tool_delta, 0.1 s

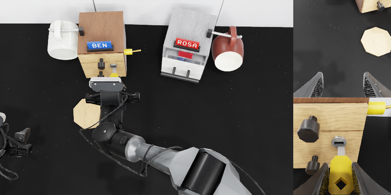R -94 798 399, -2 41 91, 100 0 2, 26. L -309 700 220, 12 76 64, 98 1 -21, 49. Camera 884, 0 92 40, 100 0 0

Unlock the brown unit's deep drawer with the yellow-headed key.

R502498503501501500494 L500500500500500500499
